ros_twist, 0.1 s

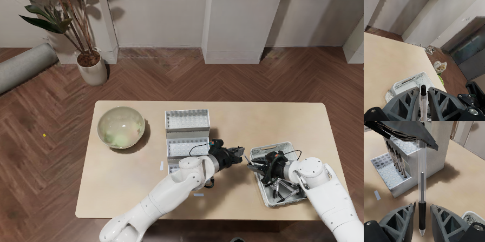R 525 -247 191, 39 64 -66, 85 -53 -1, 20. L 554 -196 248, 56 -74 -37, -39 -63 67, 9. Camera 68 8 1300, 50 2 -87, 6 -100 0

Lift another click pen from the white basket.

right_twist: {linear: {x: -0.019, y: -0.064, z: 0.047}, angular: {x: -0.03, y: -0.01, z: 0.01}}
right_gripper: {position: 0.021}
left_twist: {linear: {x: 0.001, y: 0.013, z: -0.007}, angular: {x: 0.02, y: 0.00, z: 0.01}}
left_gripper: {position: 0.000}
